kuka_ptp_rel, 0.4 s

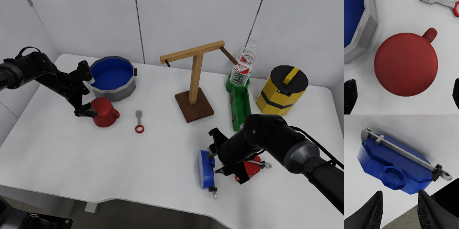R joints 22 91 -57 17 55 68, 244 -129 138, 0 26 -96, -77 -61 -17, 34. L joints 8 107 -72 -23 52 75, 392 301 112, 19 -28 -94, -80 -60 1, 99. Camera 20 -46 716, 52 9 -85, 17 -98 0

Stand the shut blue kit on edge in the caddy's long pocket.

R: PTP_REL {A1 4.19, A2 -1.71, A3 1.62, A4 -5.96, A5 -2.63, A6 -0.68}
L: GRIP(99.8)
